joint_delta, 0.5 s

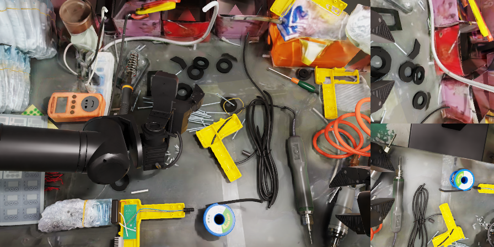R joints -20 -150 21 -155 -61 4 38, 239 -243 205, 6 20 -98, 98 16 10, 44. L joints 102 141 63 -111 97 -13 60, 531 48 28, 79 -13 -60, -16 -99 -1, 63. Camera 161 22 749, 35 2 -94, 5 -100 0

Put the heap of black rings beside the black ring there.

R500500500500500500500499 L509503498511494493488460
